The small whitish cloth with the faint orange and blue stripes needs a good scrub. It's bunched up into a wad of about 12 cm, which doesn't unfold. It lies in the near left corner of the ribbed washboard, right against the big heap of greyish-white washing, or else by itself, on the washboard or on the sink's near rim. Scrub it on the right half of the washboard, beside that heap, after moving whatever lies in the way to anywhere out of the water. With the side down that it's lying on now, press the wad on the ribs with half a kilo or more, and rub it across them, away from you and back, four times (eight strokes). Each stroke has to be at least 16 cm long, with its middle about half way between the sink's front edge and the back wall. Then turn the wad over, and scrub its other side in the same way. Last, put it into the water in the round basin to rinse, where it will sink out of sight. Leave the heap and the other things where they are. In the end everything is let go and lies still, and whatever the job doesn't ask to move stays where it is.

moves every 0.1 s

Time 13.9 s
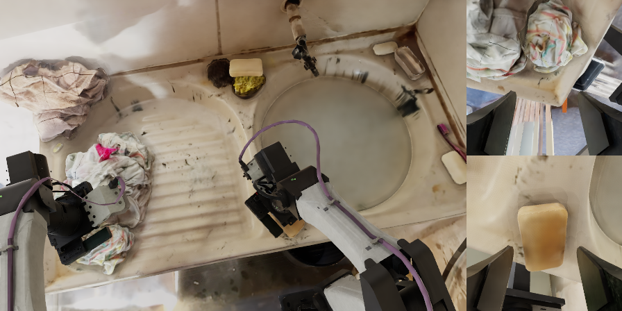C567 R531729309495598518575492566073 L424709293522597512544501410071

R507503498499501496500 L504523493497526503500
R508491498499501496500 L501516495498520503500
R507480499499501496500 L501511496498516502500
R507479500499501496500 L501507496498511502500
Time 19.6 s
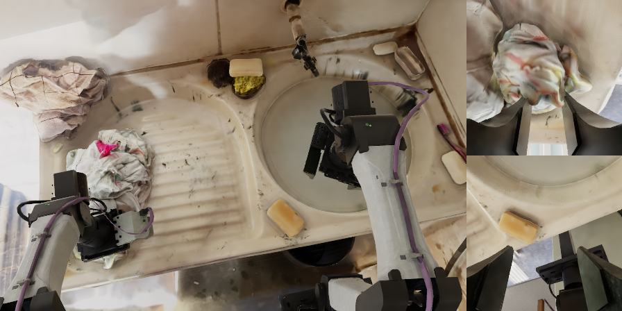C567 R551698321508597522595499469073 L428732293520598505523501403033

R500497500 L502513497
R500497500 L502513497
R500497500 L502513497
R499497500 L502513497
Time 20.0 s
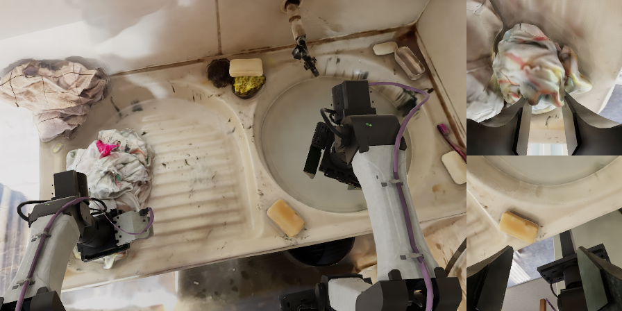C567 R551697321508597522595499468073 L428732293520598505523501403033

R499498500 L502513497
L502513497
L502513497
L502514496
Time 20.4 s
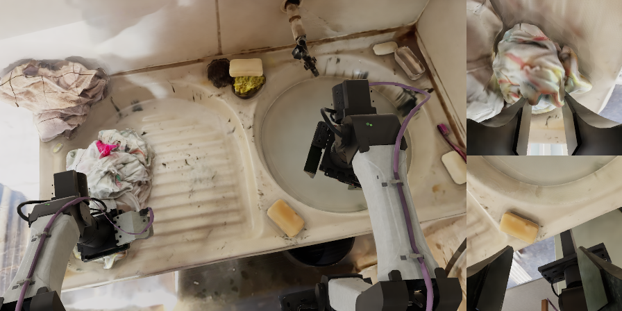C567 R551697321509597522594499467073 L428732293520598505523501403033

L506511497
L510509498499498500490
L521505500499497500490
L531501501499495499490
L542499502500494498490
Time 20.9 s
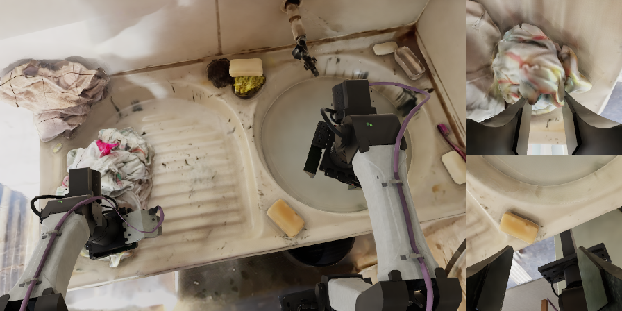C567 R551697321509597522594499467073 L431732294518598505522501403033

L547497503500491497490
L537498502500490497490
L537498505501489497490
L539499507501488497490
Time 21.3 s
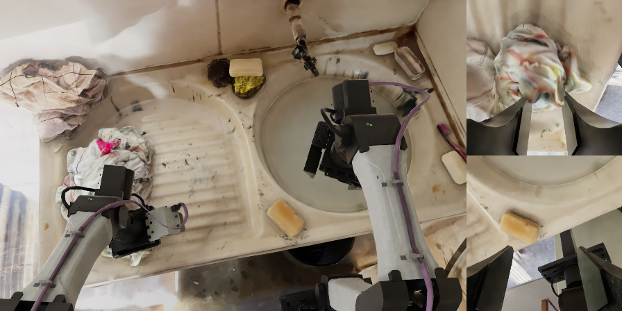C567 R551697321509597522594499467073 L445731295518598505525500403033

L535500507501489497490
L535501512500488497490
L536502518500487498490
L531502517501490498490
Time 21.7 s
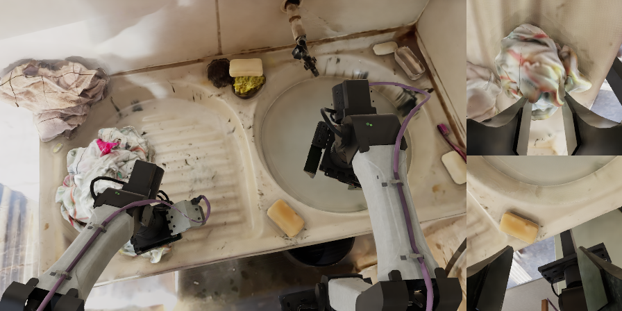C567 R551697321509597522594499467073 L454731296518598504529498404033

L531502524503490498490
L530502529503489499490
L527504528503491499484
L528504532503492499484
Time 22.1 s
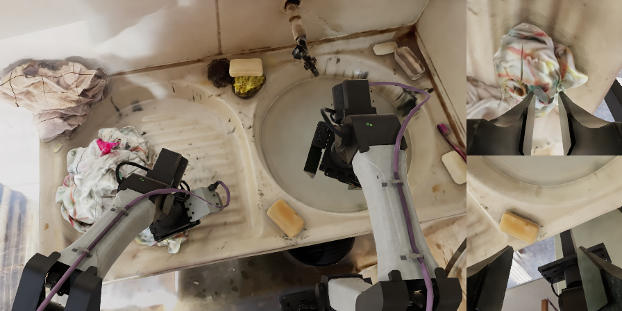C567 R551697321509597522594499467073 L464731302518598504535497407026

L527504535504491499485
L523503532504492499492
L524503535504492499492
L524503538504492500492
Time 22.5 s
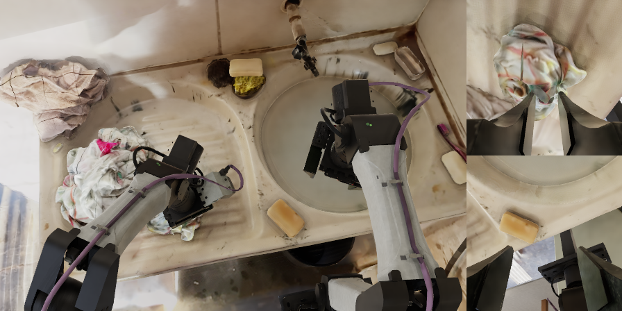C567 R551697321509597522594499467073 L471732311518598505540497409026

L521503535504493500490
L519502533503494500490
L517502531503493500490
L515502529502494501490
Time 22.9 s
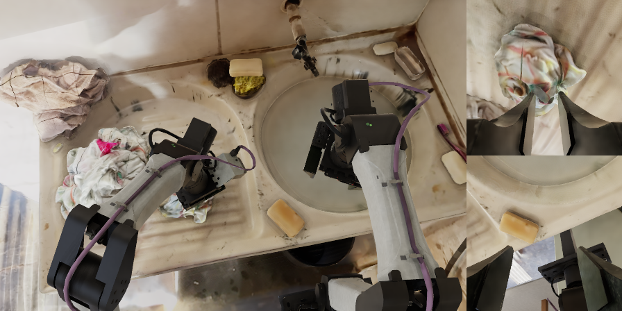C567 R551697321509597522594499467073 L477733321519598508544498410026

L512502522502495501490
L507502510501496501533
L503502504500497501533
L502502502500497501524
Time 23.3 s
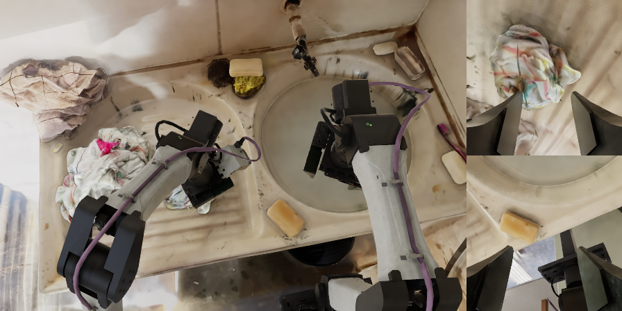C567 R551697321509597522594499467073 L480733325519598509546499411057

L501502502
L501502502
L501503502
L501502502
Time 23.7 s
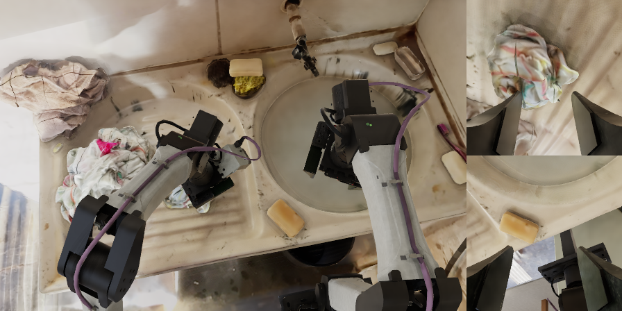C567 R551697321509597522594499467073 L480733325519598508547498412057

L501495502
L501487503
L501475502
L500467500
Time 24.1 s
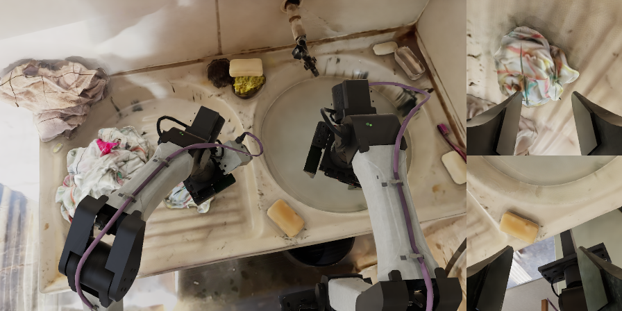C567 R551697321509597522594499467073 L480730326519598509548499412057

L499465497
L498464495
L497472493
L497479494
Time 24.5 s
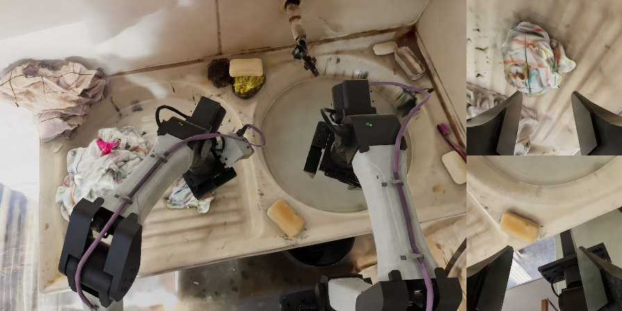C567 R551697321509597522594499467073 L481724326518598507548498412057

L498484494
L499484497
L499484499504501499500
L500484500504501499500
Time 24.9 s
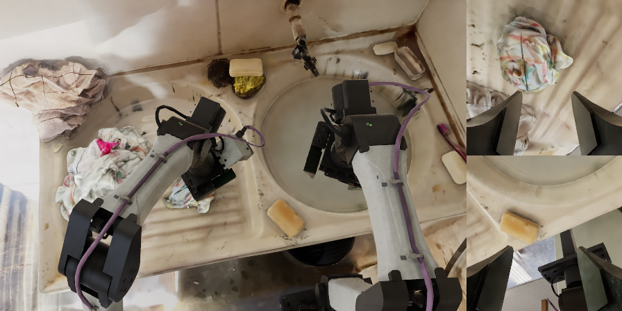C567 R551697321509597522594499467073 L480723325517598507548497412057

L500486500504501499500
L500491500
L500497500
hold
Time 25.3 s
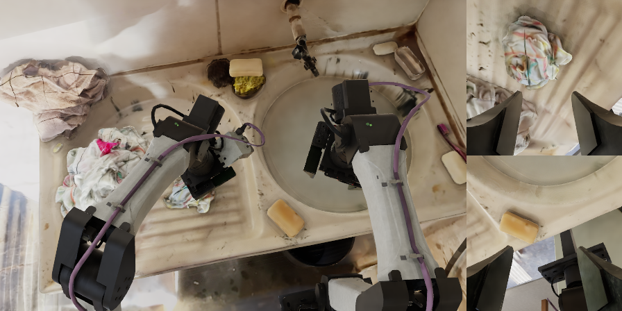C567 R551697321509597522594499467073 L480719326518598510548500412057

L499502499
L499502500
L500502499
L500502499
L500502499
L500502500
L499502500
L499502500
L500502500
L499502500
L499502500
L500502500
hold
L499502500
hold
L496498498500497500500
L492494497500495500500
L482485493502489499500
L474476489503485498500
L466466487505479497500
L464461489506477497500
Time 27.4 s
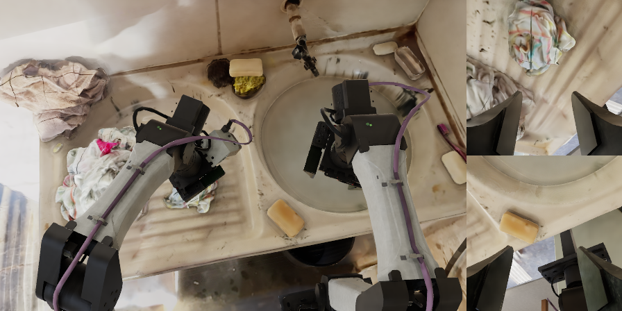C567 R551697321509597522594499467073 L473713323519597515557502418057

L468467488505478498500
L469471485503478498500
L468474483502478498500
L469475484502478497500
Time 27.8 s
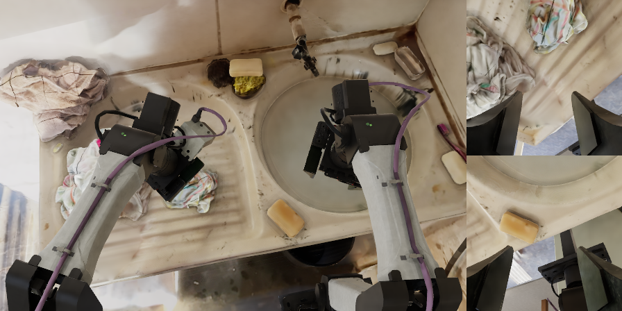C567 R551697321509597522594499467073 L464703321517596524571505430057

R496501501500501500500 L468472485503478497500
R491503501500503500500 L468471484503477497500
R489504502500504500500 L470473485502479497500
R481508503500509499500 L470471485503478497500
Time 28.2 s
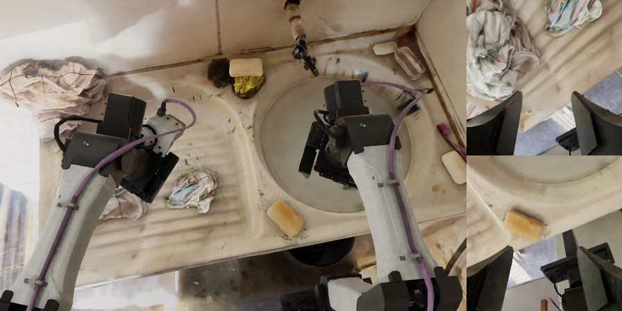C567 R548697321508597523595500467073 L454695317514595529583505445057

R474512504499514499500 L469468486504478497500
R472514505499515498500 L472467489505479497500
R469518507498519498500 L472464491507480497500
R467519509499521497500 L474465492507480497500
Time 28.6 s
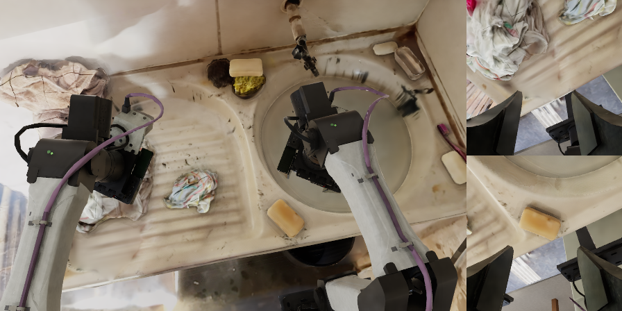C567 R537700321511597520591498459073 L445688314510594534592504461057

R462519511500523497500 L473465491507480497500
R472514511502520498500 L480471493506484498500
R472513512503521498500 L480471493506484498500
R470513512503522498500 L478470492506483498500
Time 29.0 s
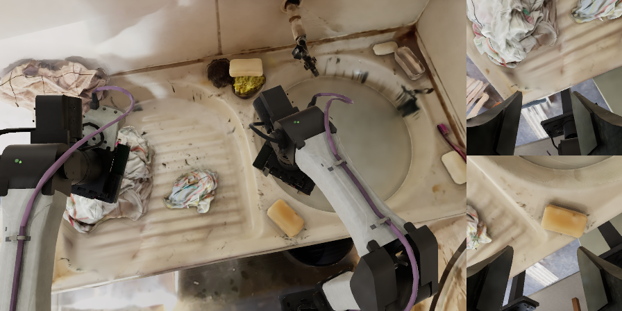C567 R526704323515597519584497446073 L438681311506593537597504474057

R462516513502522497500 L473467491507481497500
R470515509500518497500 L479471493507484498500
R473516508500519497500 L480470492507484498500
R472515507500520496500 L480470491507484497500
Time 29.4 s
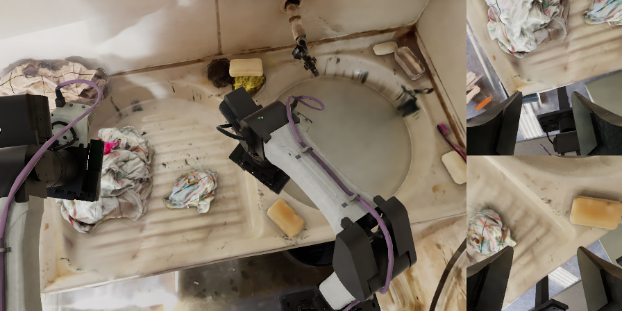C567 R514707326518597519576499435073 L431674309501591541599504489057

R466517506499521495500 L474466490507481497500
R475517502498518495500 L480472492506485497500
R480518501497518494500 L484476493505486498500
R484516500497518494500 L487481494504488497500
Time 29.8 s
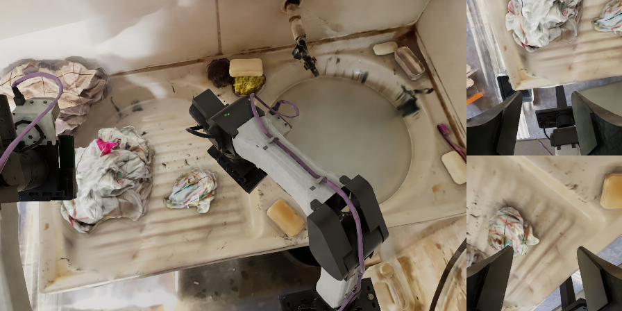C567 R503710329520597517566499425073 L423667306496589544600504502057

R481515501497516494500 L486481495505488497500
R484516498497514493500 L487483498505489497500
R492515497496512493500 L491487500504491497500
R497513497496511493500 L494490502503493497500
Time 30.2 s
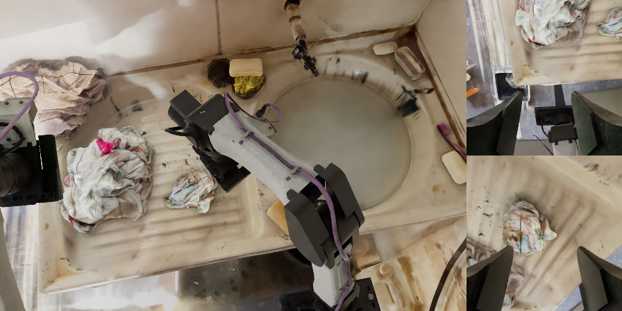C567 R494712330522596515558500418073 L419663304492588546599503511057

R500513497496509493500 L495492503503494497500
R500513496496508493500 L495493505503494497500
R500513495496507493500 L495494505503494497500
R501513495496506493500 L496493505503494497500
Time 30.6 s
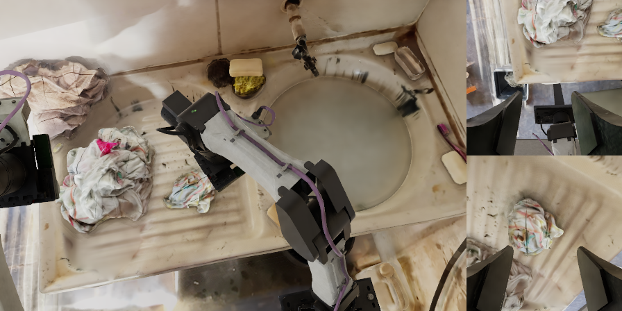C567 R491713331523596514553500415073 L418662303491588546599503513057

R501513496496506493500 L495493505503495497500
R501514496495506493500 L495493505504495497500
R503513496495505493500 L496494506504495497500
R506513494495504493500 L498495506504496497500
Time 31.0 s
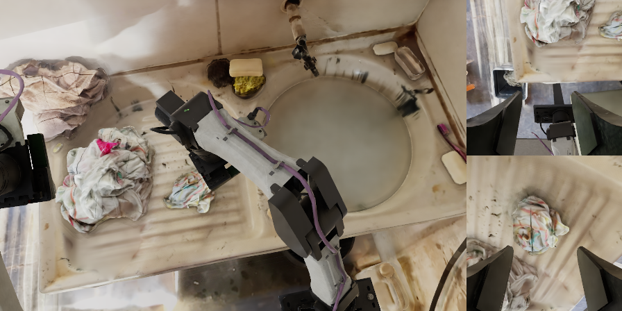C567 R489714332523596513550500413073 L417661303490588546599503516057

R509512493495503493500 L500495507504497497500
R509511494495502494500 L499495507504497497500
R509511494495502494500 L499495507504497497500
R509511494495502494500 L500496506503498498500
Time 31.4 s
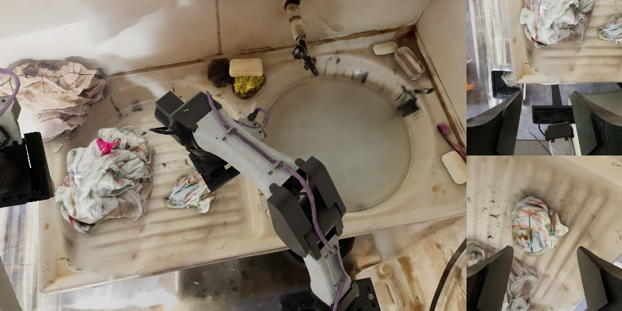C567 R489715331525596512549498413073 L417660303491588547598501517057

R508510495496502494500 L501498505
R506507496497501496500 L500499504
R504502498 L500499504
R502499500 L499499503
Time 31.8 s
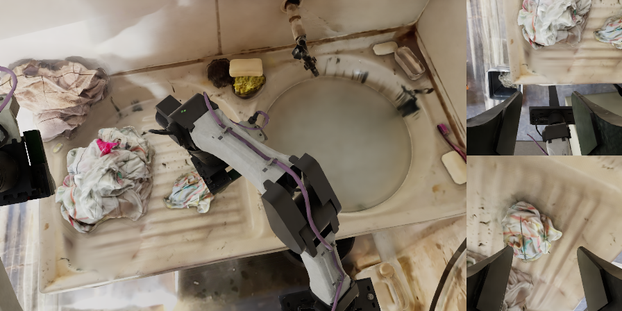C567 R491717330529595508548493413073 L417660304492588547598500518057

L499499502
L499499502
L499499502
L499499502
L499499502
L499499502
L499499502
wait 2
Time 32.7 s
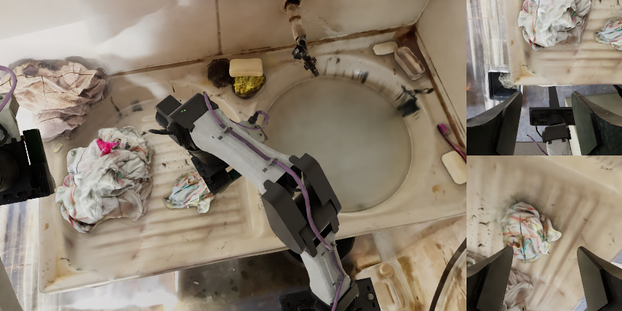C567 R491717330529595508548493413073 L417660304491587548598500518057

hold
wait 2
R499502501498501503500
R498504501497501507500
R495508502493502513494
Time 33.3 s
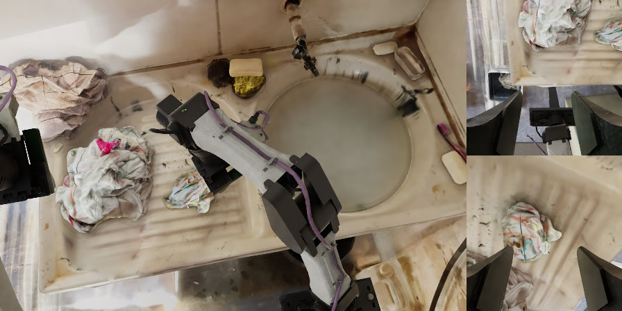C567 R491717330529595508548493412073 L417660305491587548598500518057

R493512502490503520494
R491514501487502524492
R487513500487501527500
R482508501488501530493
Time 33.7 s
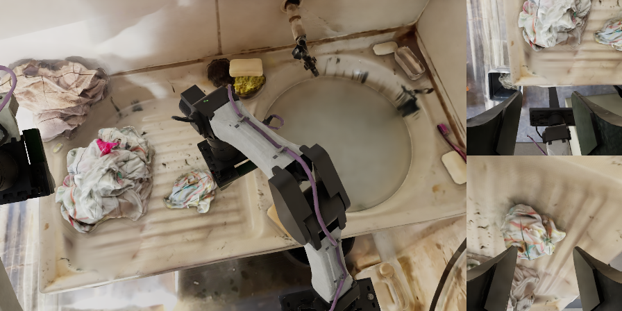C567 R492723332512599494542489410063 L417660305491587548598500518057

R480506500489500531495
R479506500489500531494
R479505500490500531500
R481510499493499526500
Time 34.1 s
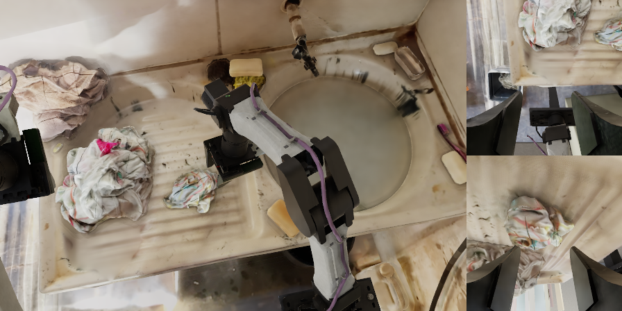C567 R491726333489598484541490409057 L417660305491587548598500518057

R483516497495499520500
R485514497497498515500
R487515497498498511500
R491517498498498508500
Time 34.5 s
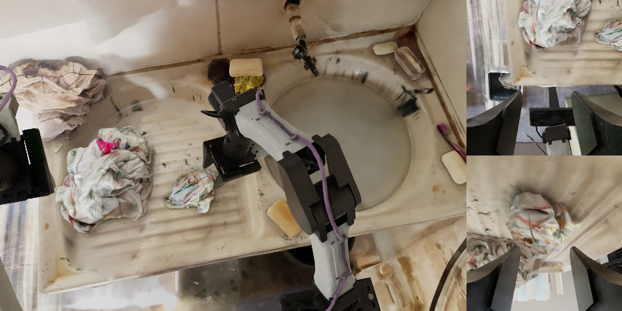C567 R488729333479596483542493409057 L417660305491587548598500518057

R494519497498498507500
R495519496497498506500
R496516496498499506500
R496515496498499505500
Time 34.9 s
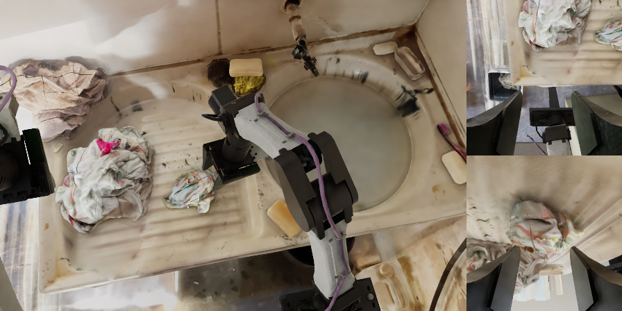C567 R488732334479596483542493410057 L417660305491587548598500518057

R496515496498499505500
R496516496498499505500
R496514495498499505500
R497512495497499505500
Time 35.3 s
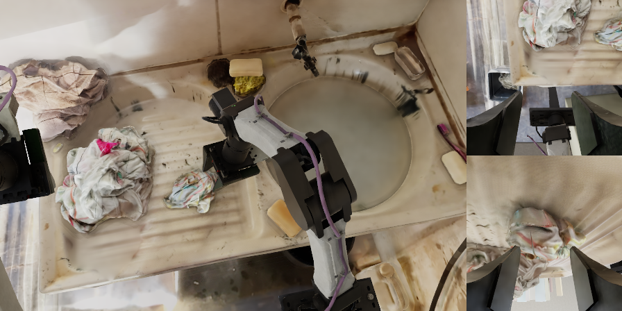C567 R488735334478596483542494410057 L417660305491587548598500518057

R496508495497499505500
R496508495497499505490
R497507495497499505490
R497506495497499505481
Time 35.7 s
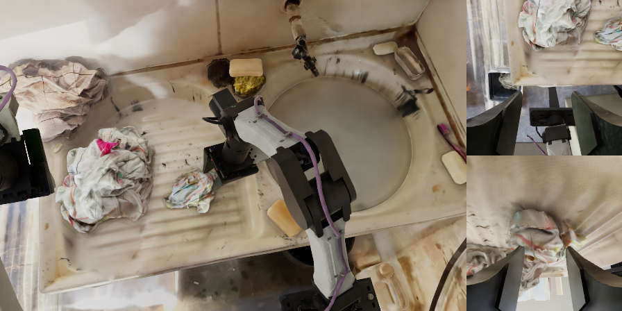C567 R487736334477596482542494410045 L417660305491587548598500518057

R497506495498499504481
R498504496499499503481
R499503497499499501481
R500502498500499500481
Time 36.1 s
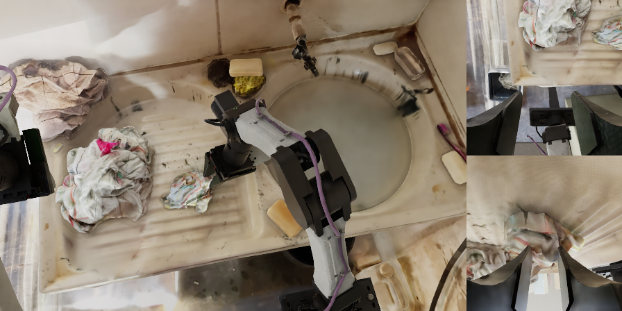C567 R487736333473595481543494410029 L417660305491587548598500518057

R501502499500500499481
R501502499500500499490
R501502499499500499490
R501502499499500499490
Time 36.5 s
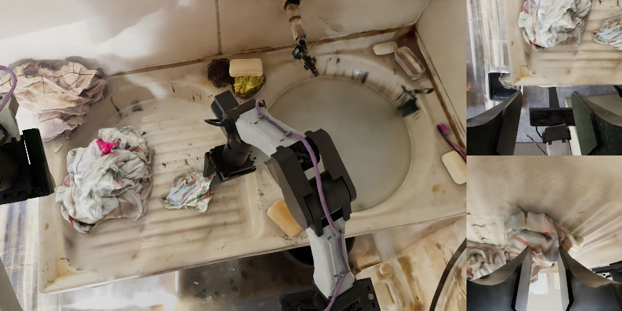C567 R486737333473594481543494410029 L417660305491587548598500518057

R501502499
R501501499
R501501499
R501501499
R501501499
R501501499
R502501499
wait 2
R503502496502500497490
R505504493503499496490
R510506487507499493490
R514509481510498490490
R517511475512498487490
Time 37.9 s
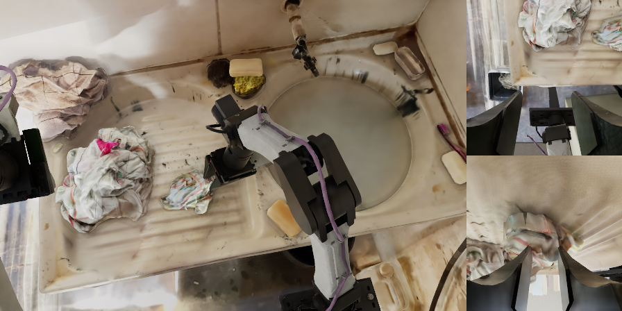C567 R487737331473595487544501410029 L417660305491587548598500518057

R521513472512498483490
R523515473509499483490
R525516476507500483490
R523519494505501484490
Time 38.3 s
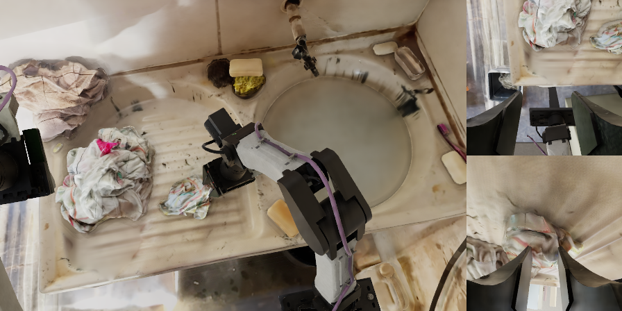C567 R486737328477597499545510411029 L417660305491587548598500518057

R519520511504501486490
R518523522504501487490
R515525535505501487490
R514528542505501488490
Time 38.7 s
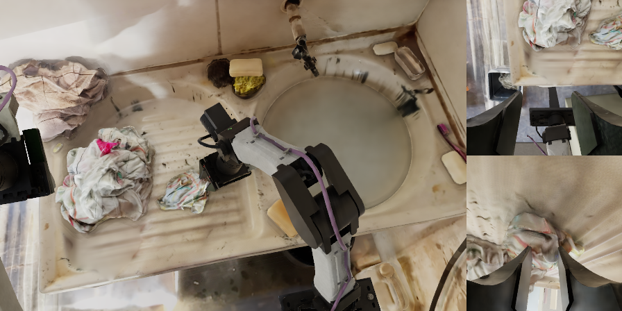C567 R484738334477597501546512412029 L417660305491587548598500518057

R516528545505502488490
R518529545505502488490
R518530544504502488490
R518529542504501488490
